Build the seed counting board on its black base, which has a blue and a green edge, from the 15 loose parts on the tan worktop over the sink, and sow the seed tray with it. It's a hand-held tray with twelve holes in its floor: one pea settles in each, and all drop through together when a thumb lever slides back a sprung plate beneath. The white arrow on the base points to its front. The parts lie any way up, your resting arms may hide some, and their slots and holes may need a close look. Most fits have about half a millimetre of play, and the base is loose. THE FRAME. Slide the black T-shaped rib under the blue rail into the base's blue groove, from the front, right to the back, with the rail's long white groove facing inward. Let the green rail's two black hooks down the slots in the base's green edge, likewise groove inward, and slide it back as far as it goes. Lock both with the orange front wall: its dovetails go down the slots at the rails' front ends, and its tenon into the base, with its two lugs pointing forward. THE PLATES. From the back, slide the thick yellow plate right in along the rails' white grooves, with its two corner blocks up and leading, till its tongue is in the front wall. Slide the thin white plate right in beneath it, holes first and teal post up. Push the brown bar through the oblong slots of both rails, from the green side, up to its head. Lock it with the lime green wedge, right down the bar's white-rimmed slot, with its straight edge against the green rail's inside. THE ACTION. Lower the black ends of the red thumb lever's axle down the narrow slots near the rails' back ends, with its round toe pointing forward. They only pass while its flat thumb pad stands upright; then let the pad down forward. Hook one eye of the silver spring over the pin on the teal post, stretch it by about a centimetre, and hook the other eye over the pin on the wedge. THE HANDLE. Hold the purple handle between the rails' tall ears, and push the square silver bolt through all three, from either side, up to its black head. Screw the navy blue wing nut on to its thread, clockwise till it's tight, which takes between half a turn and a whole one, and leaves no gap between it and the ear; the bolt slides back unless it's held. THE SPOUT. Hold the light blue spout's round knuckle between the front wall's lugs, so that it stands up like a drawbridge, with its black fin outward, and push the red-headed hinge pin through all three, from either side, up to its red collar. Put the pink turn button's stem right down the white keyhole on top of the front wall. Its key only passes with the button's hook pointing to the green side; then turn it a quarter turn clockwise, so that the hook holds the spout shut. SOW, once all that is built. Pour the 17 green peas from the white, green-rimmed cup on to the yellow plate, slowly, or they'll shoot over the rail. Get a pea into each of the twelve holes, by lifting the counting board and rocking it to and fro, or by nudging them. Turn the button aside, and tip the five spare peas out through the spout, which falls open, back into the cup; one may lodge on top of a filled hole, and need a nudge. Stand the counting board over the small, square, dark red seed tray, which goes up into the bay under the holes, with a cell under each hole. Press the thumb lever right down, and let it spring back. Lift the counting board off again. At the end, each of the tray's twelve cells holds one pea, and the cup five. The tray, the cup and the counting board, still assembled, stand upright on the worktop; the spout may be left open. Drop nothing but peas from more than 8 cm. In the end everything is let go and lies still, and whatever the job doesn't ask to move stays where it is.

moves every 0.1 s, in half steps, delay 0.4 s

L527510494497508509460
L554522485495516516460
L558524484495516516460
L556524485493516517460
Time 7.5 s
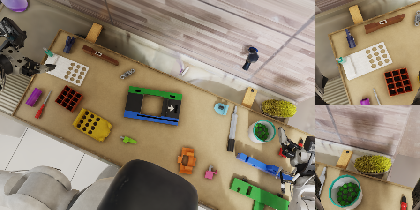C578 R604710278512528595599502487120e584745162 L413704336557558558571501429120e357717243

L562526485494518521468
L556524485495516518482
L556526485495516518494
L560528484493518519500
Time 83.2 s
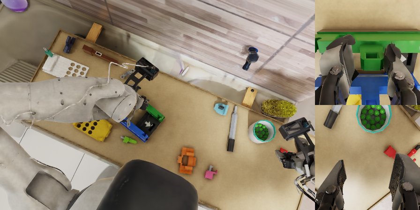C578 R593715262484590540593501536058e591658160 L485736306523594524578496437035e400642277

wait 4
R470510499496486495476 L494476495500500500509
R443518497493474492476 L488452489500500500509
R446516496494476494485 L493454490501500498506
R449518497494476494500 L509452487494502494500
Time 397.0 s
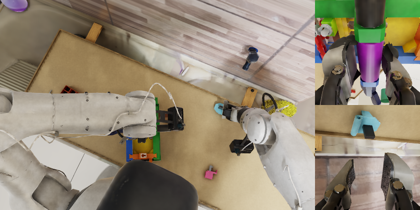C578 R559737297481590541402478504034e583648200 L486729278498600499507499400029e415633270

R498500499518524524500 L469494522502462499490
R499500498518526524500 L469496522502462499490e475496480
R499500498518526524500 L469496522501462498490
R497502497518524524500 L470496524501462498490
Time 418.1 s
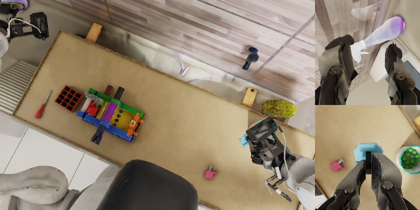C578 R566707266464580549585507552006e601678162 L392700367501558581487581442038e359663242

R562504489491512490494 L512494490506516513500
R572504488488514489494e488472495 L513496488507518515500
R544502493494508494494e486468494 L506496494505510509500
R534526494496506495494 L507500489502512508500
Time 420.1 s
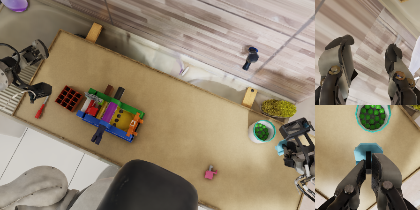C578 R593715261485590540593500535006e597668160 L406713339534565568414551494038e367649221

L491532457491514513500
L486540448489518518500e524476490
L488534455488516516500e523478493
Re486476496 L484534455488514516500
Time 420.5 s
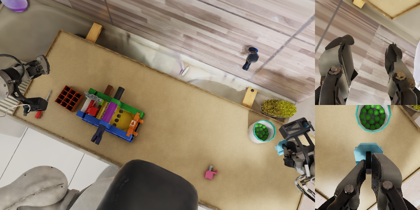C578 R593715261485590540593500536006e596665160 L406720330534572560408540503038e370646218

Re484474496 L482538447489518518500
R503498497 L483534451490514516500
L481532451488514516500
L477536446487516519500
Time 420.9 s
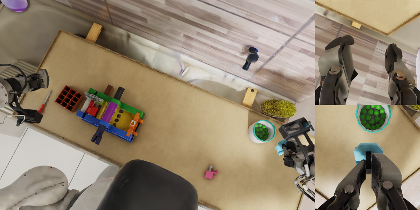C578 R593715262484590540593501536006e595665160 L404727321532580551405530512038e373643217

L478532455488512516500
L475532451488514516500e523480501
Re489484499 L472532450487516519500e524478503
Re489484499 L473530454486512517500
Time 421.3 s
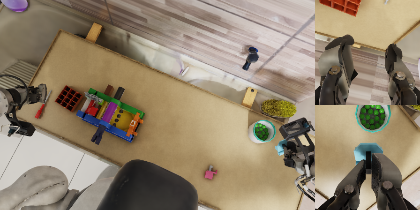C578 R593715261485590540593500535006e594662160 L400734310526587541404519522038e376641215

L485516473492506509500
L487514479494504508500
L485518478495506510500
L487518477494506508500
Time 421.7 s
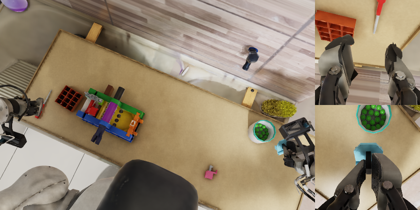C578 R593715261484590540593501536006e593661160 L394740301519593531405509531038e379638215

L488514483495504506500
L491510486497504505500
L495508489497502503500
L495506491497502503500
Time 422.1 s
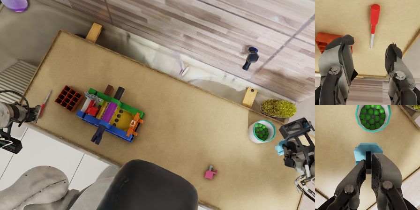C578 R593715261484590540593500535006e593660160 L391744296513596526407504535038e381637215

Re494490500 L493506492
Re492488500 L495506491497502503500
L495506491
L496506493497502503500
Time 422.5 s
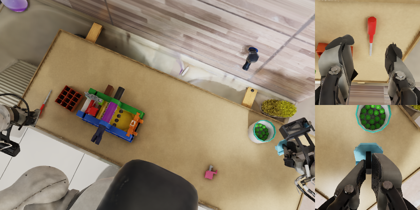C578 R593715261484590540593500535006e593660160 L390746293511597523407501537038e381636216

L497504497e509492508
Le508492506
hold
hold
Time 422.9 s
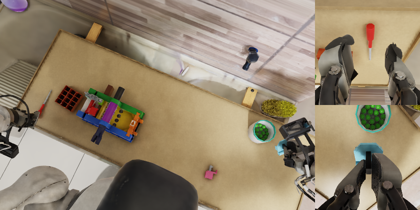C578 R593715261484590540593500535006e592659160 L389747292509597521408500539038e381636216

hold
hold
hold
hold
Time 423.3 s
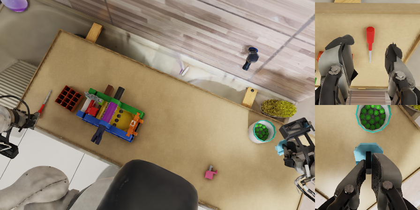C578 R593715261484590540593500535006e592659160 L388748291509598520408500539038e382635218

L501518502
L502530506
L505534503
L503528503
L500516500
L500514500e506492519
L501514502e507492523
L499516498
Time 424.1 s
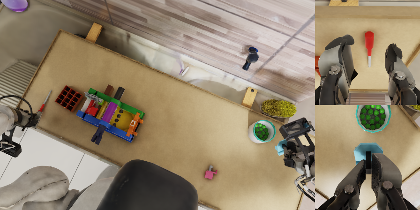C578 R593715261484590540593500535006e592658160 L389752293509597521408500539038e380636221

L501512502
L501512502
L500510500
L500510500e507494515
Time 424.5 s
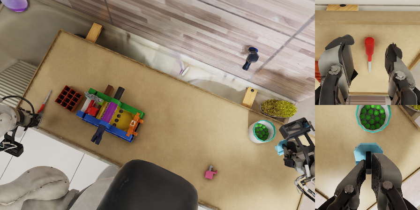C578 R593715261484590540593500535006e592658160 L389755293509597521408500539037e379636225

L500510500e508492519
L499508498
hold
L500500500502500499462
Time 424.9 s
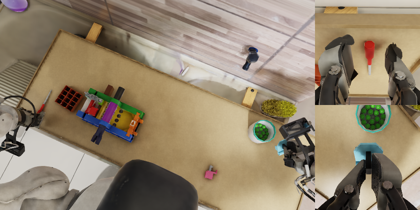C578 R593715261484590540593500535006e592658160 L389757294509597521408500539038e378636227

L500500500502500499462
L499500498500500500476
L502500499500502500489
L502500499500502500489
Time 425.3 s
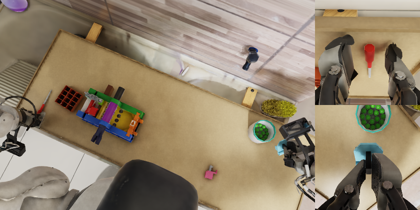C578 R593715261484590540593500535006e592658160 L389758294509597521408500539031e379636229

L502500499500500500489
hold
hold
hold
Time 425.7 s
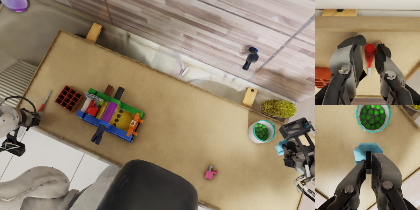C578 R593715261484590540593500535006e592659159 L389758294509597521408500539011e380635229

hold
R470508505506494505494 L500488500
R440514510511488509494 L498476501
R431518509512486511494 L499470502
R433516508512488511494 L510454497
R433518508512488511494 L519438492e551472455
R431518509512486511494 L523432493504500499490e557472449
R458512505507492508494 L511458496
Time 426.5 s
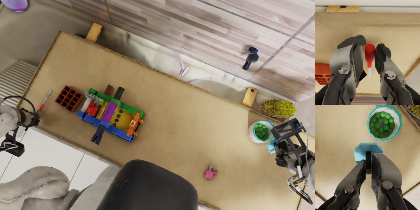C578 R586716263478587544591502541006e593661158 L389755293509597521408500539011e382634226

R458512505506492506494 L517458501504496499490
R444514509509488510494 L528444502505494496490
R431518507510486512494e518536505 L529434506508496498490
R457512503506492506494e514530504 L518458503
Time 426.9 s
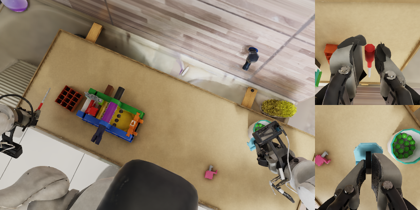C578 R573719265468582548587505549006e595666157 L393744292510597522408501539011e390630218

R455512503507490508494 L520460511505498496490
R442514509511488509494 L534448515508494491490
R431520507512486511494 L534438521510492493490
R457512503506492506494 L521462514507496496490
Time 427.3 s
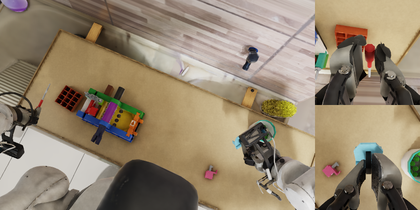C578 R563722266460576550583507555006e597671157 L398734292511596525406502535011e396629210

R458514505504492507494 L522464518508496493490
R442514509509488510494 L537454524509492487490
R432522504509486510494 L540446529510490486490
R456516501506492506494 L523466520508494493490
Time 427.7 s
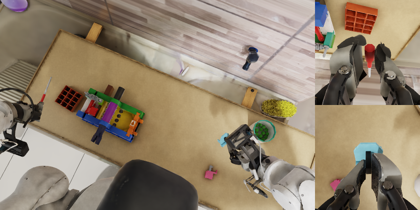C578 R552725268451570552578508562006e599674159 L404724294515594530405505531011e401629205

R457516503506492506494 L525468520508494491490
R444516509509488510494 L540458527510490484490
R433522506509486510494 L544450533512490484490
R458518500504492505494 L527468521508496491490
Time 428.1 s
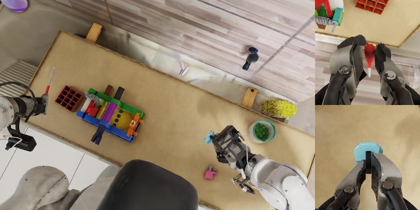C578 R541727269443563553573509568006e600673163 L411716299521591536404512526011e403629202

R456518501504490505494 L527472521509496489490
R440516510511488509494 L542462527511492482490
R431524507509486510494 L547456531511490480490
R430528503507486510494 L545458530511492480490
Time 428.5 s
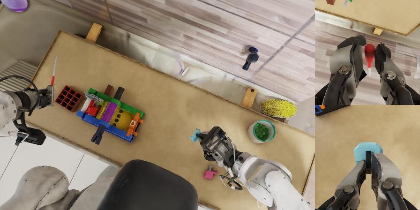C578 R531730271436556552567508574006e601672170 L419708304528586542405520522011e403630201

R430526505509486510494 L545460530510492478490
R432526504509486510494 L546460528510492478490
R433526506509486510494 L544462526510492478490
R431528509509486510494 L544462526508492479490
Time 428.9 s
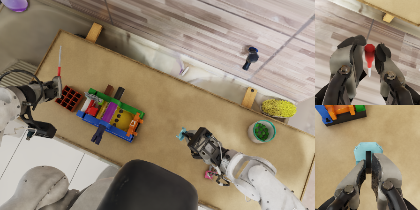C578 R519733273428547551560506579006e601670180 L428701309536579550407531518011e403630201

R431528509509488510494 L543464524508494479490
R433532508509488510494e489538579 L543466524507494477490
R435536507507488510494e484544578 L542468522505492475490
R440536510507490508494 L542470521506492477490
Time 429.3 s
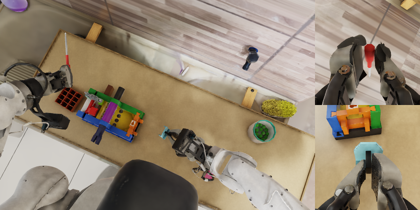C578 R505737275420538547552504585006e600671195 L437693314545568557412546514011e401630201

R466522504503494503494 L547466523505492475490
R488508502 L551464524505490469490
L532476517504494480490
L534480515502494480490
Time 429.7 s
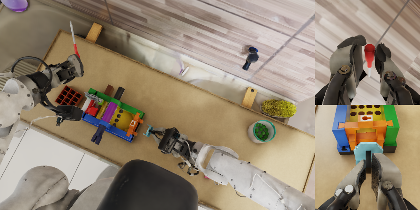C578 R492743277414529543545501590006e597677210 L446685319553556564421560512011e399630203

L545466524503490470490
L551466522500488466490
L549468523500488466490
L544472522498488467490
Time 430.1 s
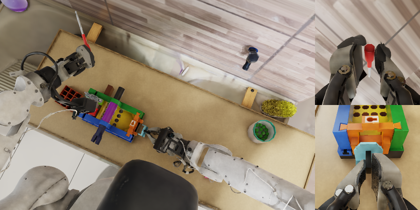C578 R489745277413528541543501590006e595679215 L455678324558544569433573510011e397630206

L542476521496488466490
L540480521496486466490
L540484521494486468490
L537490520491486469490
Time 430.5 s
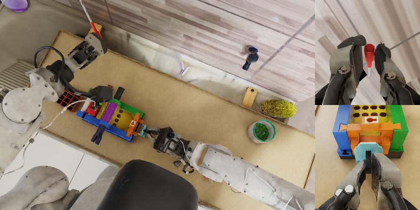C578 R489745277413528541543500590006e595679215 L464670329560528575452588505011e395629212

L534490521491486469490
L531494520489484470490
L529500520487484471490
L529504518487484471490
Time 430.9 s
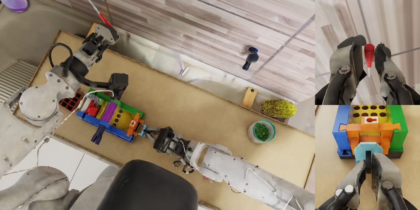C578 R489745278413528541543500590006e595679215 L471665334556516581476597497011e395627220

L525510520483482472490
L524516518482482474490
L524516518482482474490
L524524516478484477490
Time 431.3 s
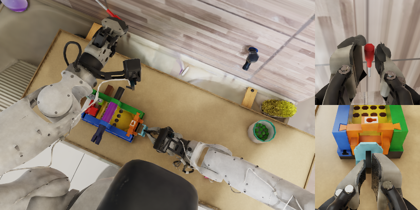C578 R489745278413528541543500590006e595679215 L477664338549511587500599487011e396626229

L521526514476482478490
L519530513476482478490
L522534510475482480490
L519540509473482481490
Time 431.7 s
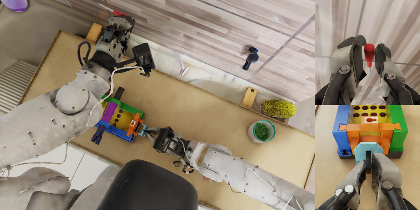C578 R489745278413528541543500590006e595679215 L481667342539515591522594475011e400625238

L521538506474482483490
L518544505470482484490
L520544502470484484490
L519548500469484487490
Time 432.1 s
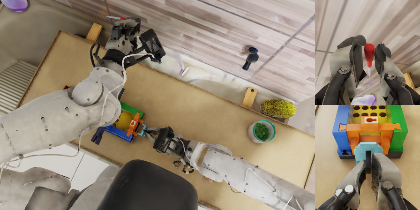C578 R489745278413528541543500590006e595679215 L484674344529526592541584463011e404625247

L518550497469484489490
L519550494467484489490
L518552490467484489490
L517552488468484491490
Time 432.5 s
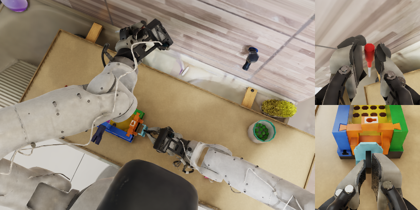C578 R489745278413528541543500590006e595679215 L488683344522543588555568453011e408626255

L517554486466484492490
L518554484465486494490
L517554482465488494490
L518552478465488494490
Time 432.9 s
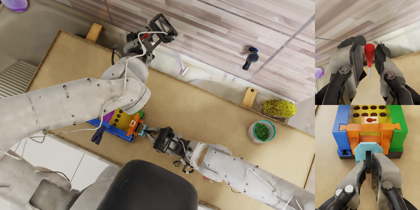C578 R489745278413528541543500590006e595679215 L491694342516562577566551446011e413628262

L518552476463488495490
L519552473463488497490
L517552474463488497490
L516552470463490497490
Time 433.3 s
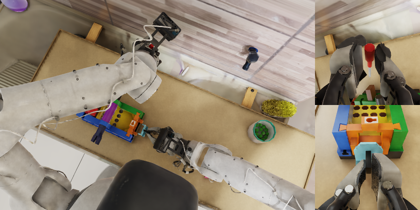C578 R489745278413528541543500590006e595679215 L494705338512579560574533442011e417632269

L515550468464492499490
L515548466462492499490
L513548469462492499490
L511548469462492499490
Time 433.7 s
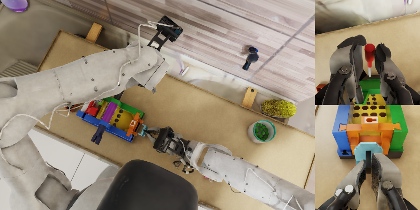C578 R489745278413528541543500590006e595679215 L498715332511592538580515442011e422636275

L511548467462494499490
L510548465462494499490
L508548466463494501490e527536527
L501554470461494502490e525540528
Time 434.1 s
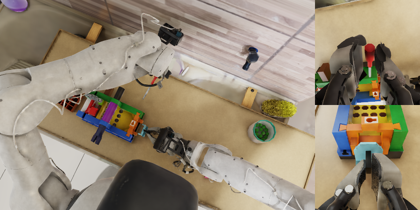C578 R489745278413528541543500590006e595679215 L501725324510599512583498445011e426642281

L495558476465496500490
L494542487477496501490
L493534496488498502490
L490532501492498500490
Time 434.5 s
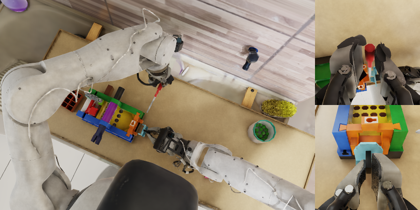C578 R489745278413528541543500590006e595679215 L503734316511598485585483451011e430649287

L485534500492498500490
L488526502492498500490
L492522502494500502490
L494518502
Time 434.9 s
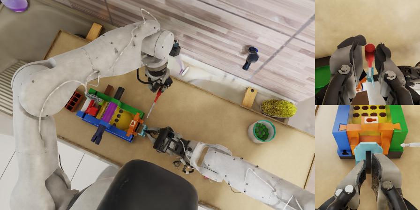C578 R489745278413528541543500590006e595679215 L502742314511595471586476455011e432655291

L494514500496500501490
L494512500
L494512502496498501490e508500500
L494512502e508500498
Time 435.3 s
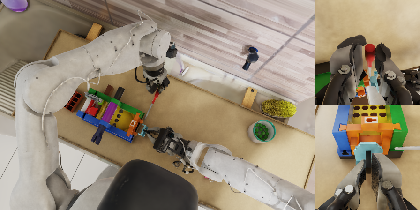C578 R489745278413528541543500590006e595679215 L500747314511594467587475457011e432658293

L493512504498500501490
L496508501
L498506501
hold
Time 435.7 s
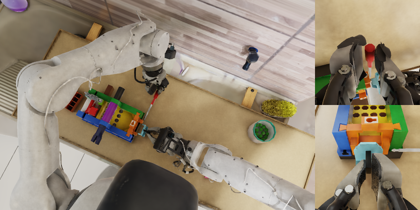C578 R489745278413528541543500590006e595679215 L499749314511593465587474458011e433659294

hold
hold
hold
hold
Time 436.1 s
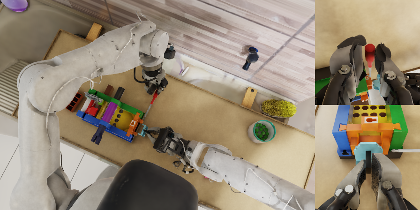C578 R489745278413528541543500590006e595679215 L499750314511593464587473458011e433660294

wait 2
R497500503501500502494 L496500501
R495500506 L492500502500498500490
R494500506502500501494 L492500502
R492498507 L493500504
R491500505 L495500506500498500490
R490500503 L494498506
R494500502 L497498503
hold
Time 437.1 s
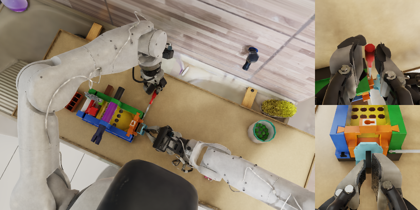C578 R488745279413527542543500590006e595680216 L498751314511593464587473458011e433660294

hold
hold
hold
R500500500501500502494
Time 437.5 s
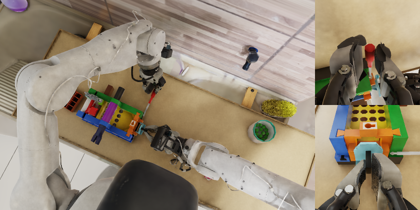C578 R486745279413526542543500590006e594680218 L497751315511592464587473459011e432660294

R500498500501502502494
hold
hold
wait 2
R498500501
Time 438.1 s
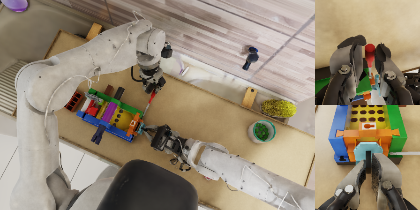C578 R486745279413526542544500590006e594680218 L497751315511592464587473459011e432660294

R495500504
R494500502
R496500499
R496500501
R497500503
R495502504
